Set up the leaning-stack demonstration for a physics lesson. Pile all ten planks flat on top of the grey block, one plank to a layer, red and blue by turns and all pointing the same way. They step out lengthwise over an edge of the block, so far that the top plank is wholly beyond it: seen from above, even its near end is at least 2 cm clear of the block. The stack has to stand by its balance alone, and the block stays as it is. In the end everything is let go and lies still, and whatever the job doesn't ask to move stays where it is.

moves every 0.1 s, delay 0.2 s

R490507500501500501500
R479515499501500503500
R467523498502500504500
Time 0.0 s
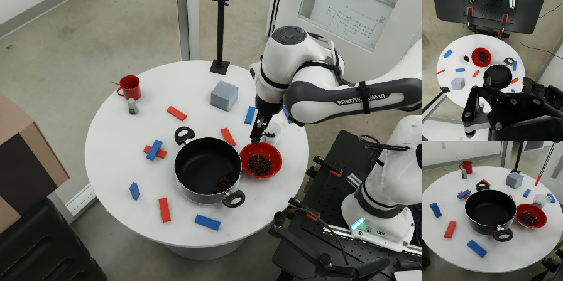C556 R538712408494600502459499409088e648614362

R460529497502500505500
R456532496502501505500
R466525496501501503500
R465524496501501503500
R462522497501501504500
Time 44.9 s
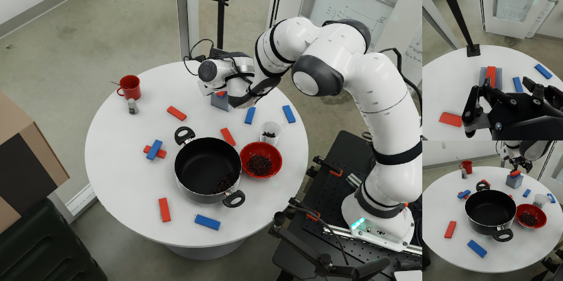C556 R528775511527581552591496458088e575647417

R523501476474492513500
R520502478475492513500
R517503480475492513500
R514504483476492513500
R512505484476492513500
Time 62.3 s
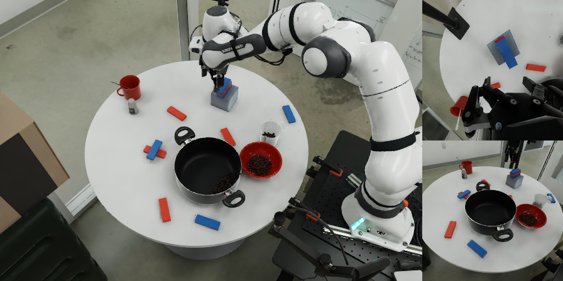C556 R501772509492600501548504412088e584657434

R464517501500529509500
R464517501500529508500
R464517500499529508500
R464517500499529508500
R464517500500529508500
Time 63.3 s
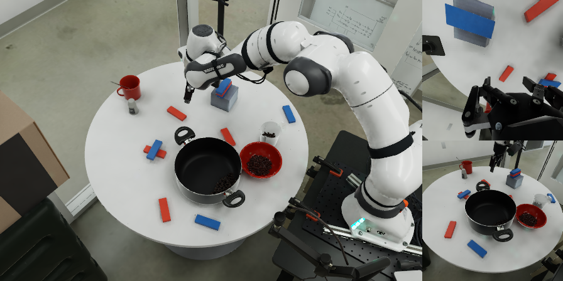C556 R481780503483598509481505402088e573665428

R478518504499528508500
R475525503499525507500
R472532501500521506500
R473541502500514505500
R475545503501508505500
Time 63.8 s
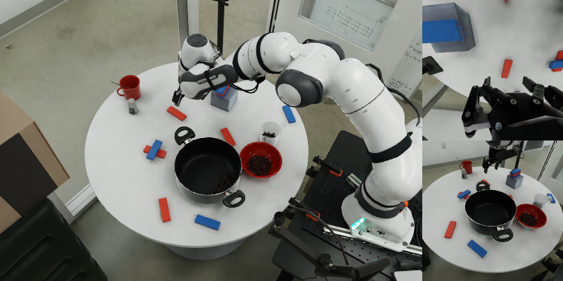C556 R474785502481597515446502416088e567670424

R480544505501504504500
R484538508501502504500
R486531508501502504500
R487523508501501504500
R489519507501501503500
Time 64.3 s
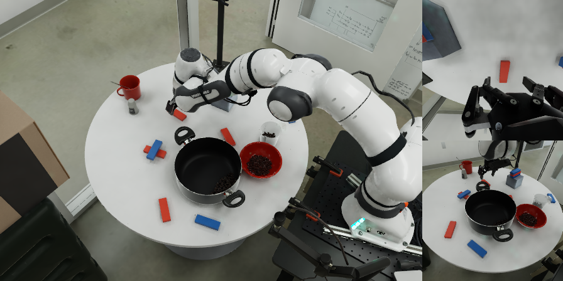C556 R469797500481597516439501421088e563682423

R491517506501501503500
R493517505
R494518504
R495518504
R495519504
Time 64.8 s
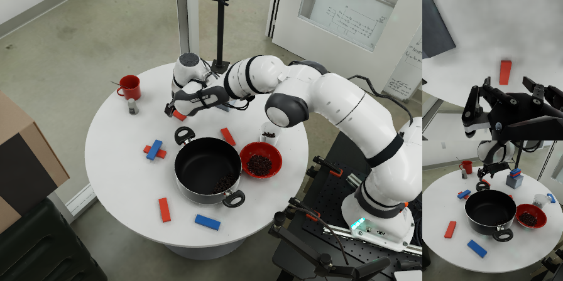C556 R467801501480597517438501421088e563688423

R495516504
R495513504
R496510504
R496508504
R497507504
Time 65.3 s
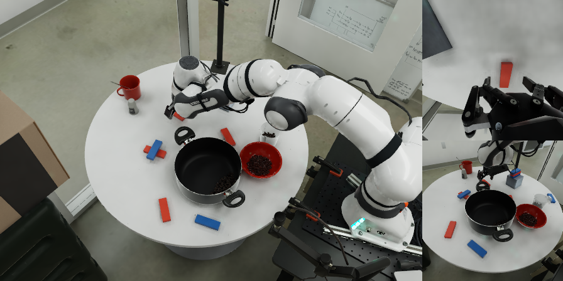C556 R467805501480597517438501421088e563692424

R497508503
R498508503
R498506502
R498503502
R498500501
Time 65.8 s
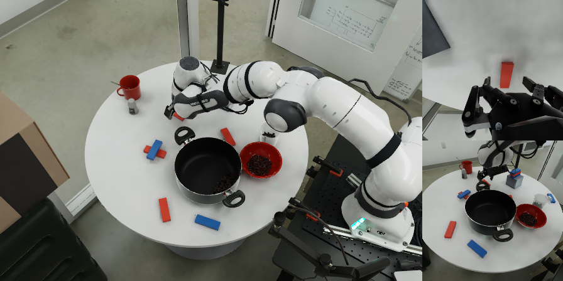C556 R466806501479596517437501422088e563694424

R499498501
R500498500
hold
hold
hold
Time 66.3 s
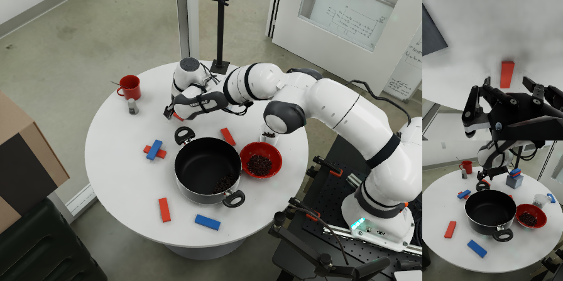C556 R466807502478596518437500422088e563695424

hold
hold
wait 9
R501498500
R501498500
R501500500
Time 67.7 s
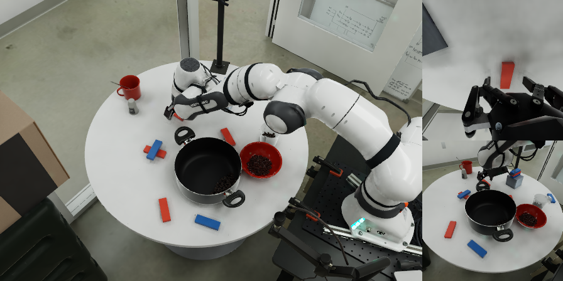C556 R466807502478596518438500422088e563695424

R501503499
R500504499
R500504499
R499503500500500500460
R499502500500500500460
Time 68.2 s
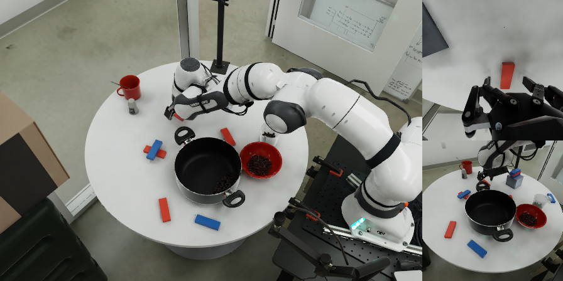C556 R466807502479596517438500422088e563695424

R499502500500500500460
R499502500500500500460
R499502500500500500460
R499502500500500500460
R499502500500500500460
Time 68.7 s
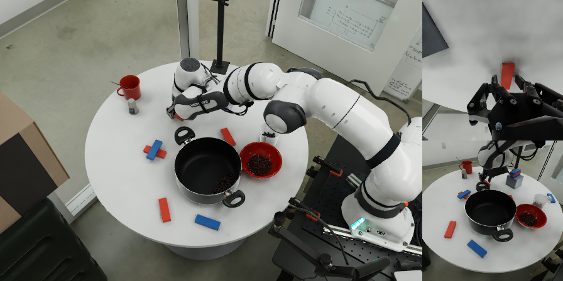C556 R466807502479596517438500422049e563695424

R499502500500500500466
R499502500500500500471
R499502500500500500471
R499502500500500500471
R499502500
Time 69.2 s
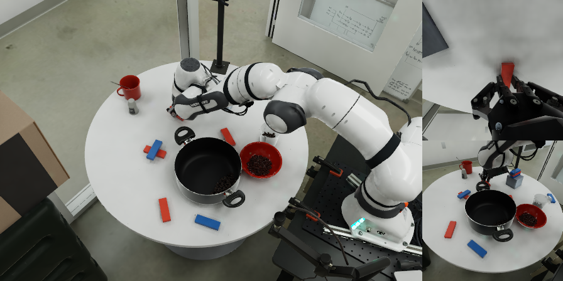C556 R466807502479596517438500422029e563695424

R499502500
R499502500
R499502500
R499490500
R499477500
R499455500
R499433500
R507416499
R517409496
R522431492497500497490
R531447491497494496490
R538461492497489496490
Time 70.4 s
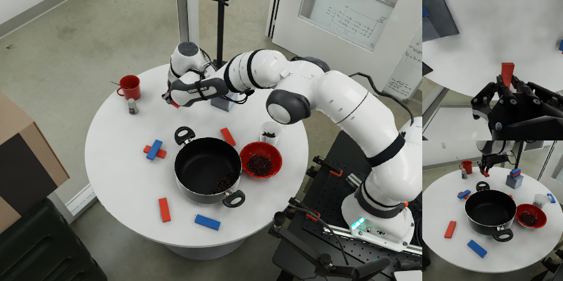C556 R462786505475595520438500422029e564683424

R539473493497482497490
R536478493497477498490
R533480493498474498490
R531481492498472498490
R530481491499471498490
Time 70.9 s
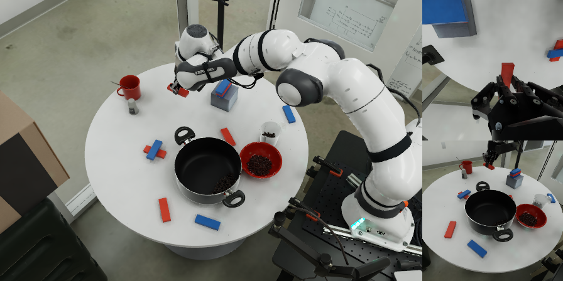C556 R470776507475596515452501412029e569669426

R530482491499471498490
R532483493499471498490
R535484494500470498490
R536484495500470498490
R537485495500470498490
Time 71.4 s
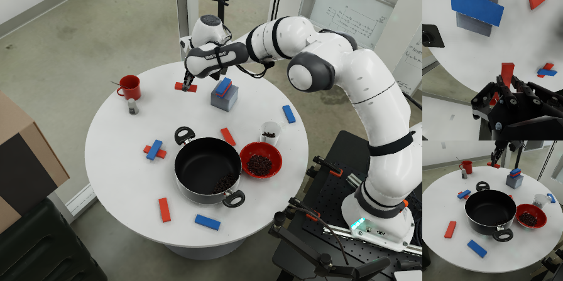C556 R477773508471596505481500402029e576665431

R536485495500470498490
R536485495500470498490
R535485495501470498490
R535485495501470498490
R534486496501471498490
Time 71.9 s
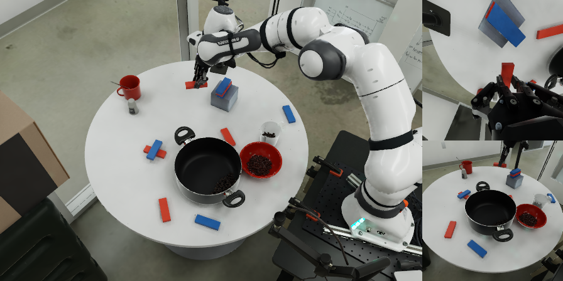C556 R489772511471595494520500402029e584663437

R534486497501471498490
R533485498501470498490
R532485500501470498490
R531484501501470498490
R530485503501471499490
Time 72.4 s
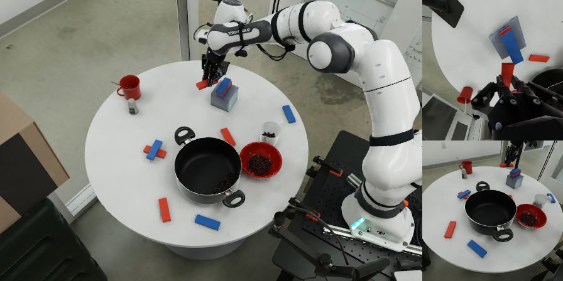C556 R500771512475596484553500415029e591662440

R528487503501471499490
R526489503501471499490
R522496503501474499490
R518502503501479499490
R514505503501484499490
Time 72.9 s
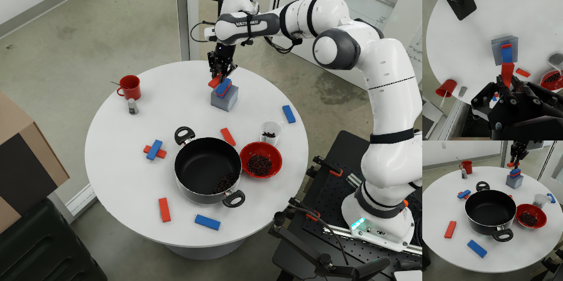C556 R511768513482596477579500438029e595662443

R509507502501490499490
R505506501501494499490
R503505500501496499490
R502504501
R501504502
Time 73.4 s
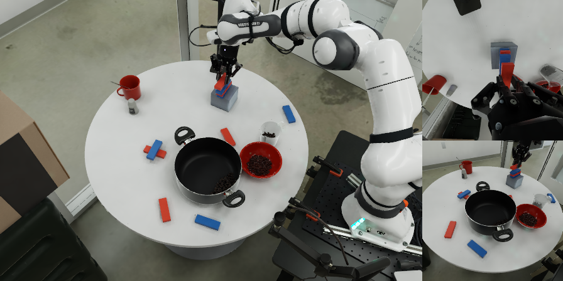C556 R515771514486596475587500451029e595665444

R501504502
R500502502
R500499503
R499497503
R499495504
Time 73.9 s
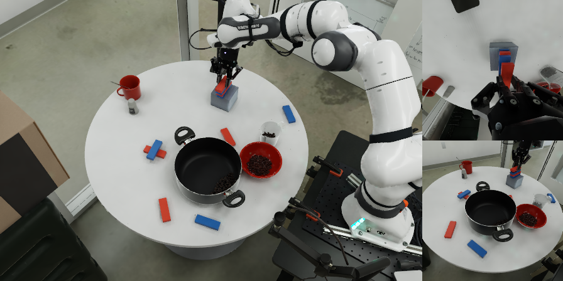C556 R516775513487596474588499452029e595666444

R499495503
R499495503
R499496502
R500497501
R501498501
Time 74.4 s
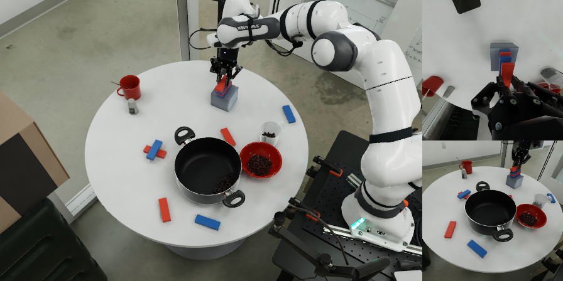C556 R515774514487596475588499452029e595667445

R501498501
R501498500
hold
hold
hold
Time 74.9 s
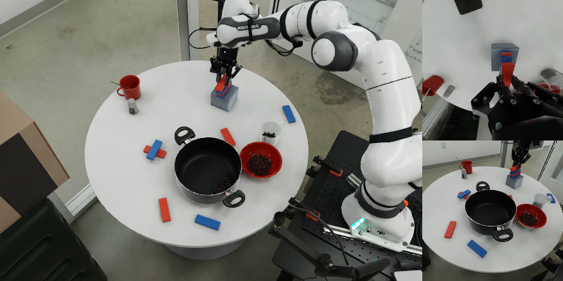C556 R515774514487596476588500453029e595667445

R501499499
R501499499
R501499499
R501499499
R501500498
R501500498
R502500498
R502500498
R501500498
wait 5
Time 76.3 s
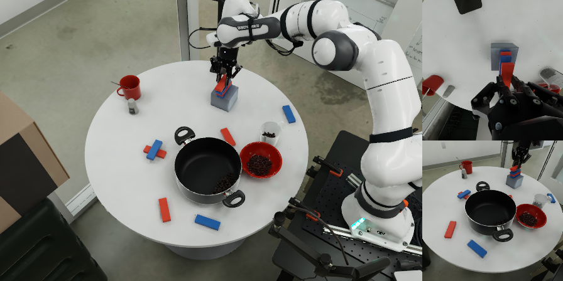C556 R515773514487596475588500453029e595666444

hold
R501504501
R501507501
R502509501499501500490
R502510502
R501508502
R499507503
R497506502
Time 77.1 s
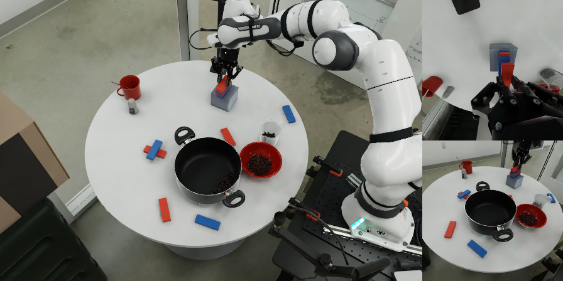C556 R516774514487596475588499453029e596666445

R497506502
R497506502
R497506502
R497506502
R497505503
R497503503
R497501504
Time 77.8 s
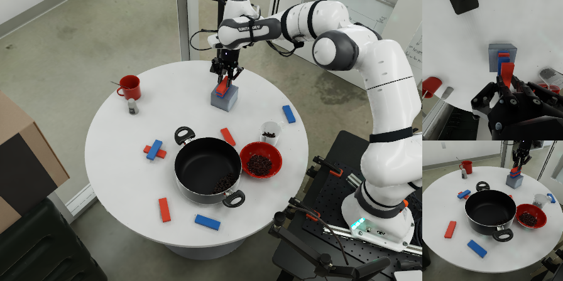C556 R517776513488596475588499452029e596666445

R497499503
R497499502
R498499500
hold
hold
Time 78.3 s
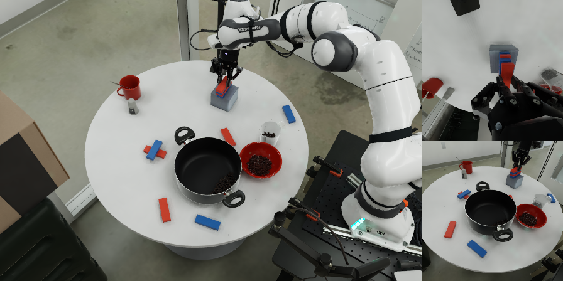C556 R516776515487596475588500452029e595668445

hold
hold
hold
hold
R501499498
R501499498
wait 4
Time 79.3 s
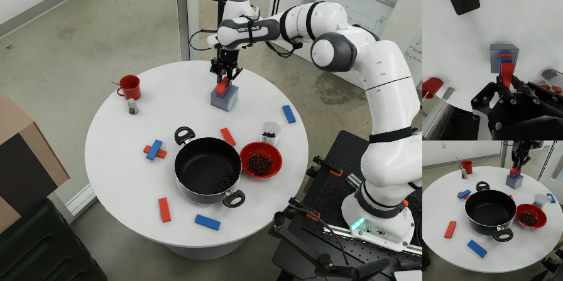C556 R516776514487596475588499452029e595668445

R500499500500499500535
R500499500500499500535
R500499500500499500535
R500499500500500500526
R500500500500500500516
R500500500500500500507
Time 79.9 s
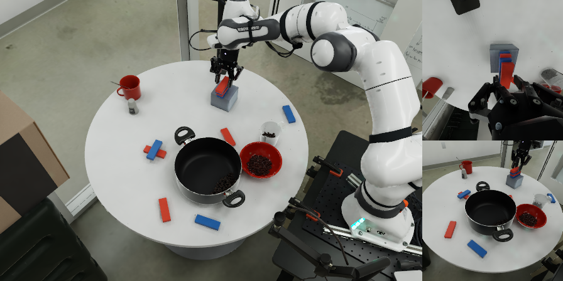C556 R516776514487596475588499452052e595668445

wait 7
R500488500
R500475500
R499462489501499500500
R498452478501497500500
R497462462503490500500
